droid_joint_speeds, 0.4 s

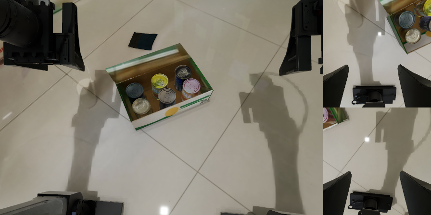R joints -2 83 98 -77 -6 -8, 293 -229 285, 47 8 -88, 13 -99 -3, 76. L joints 2 79 94 -76 3 1, 280 236 280, 48 -2 -88, 1 -100 3, 76. Camera 50 4 577, 44 7 -90, 8 -100 -4

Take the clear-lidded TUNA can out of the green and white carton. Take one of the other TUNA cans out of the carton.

[0.56, 0.06, -0.56, 0.77, 0.08, 0.18, 0.14, -0.68, -0.13, -0.82, 0.74, -0.42, -1.08, 0.14]
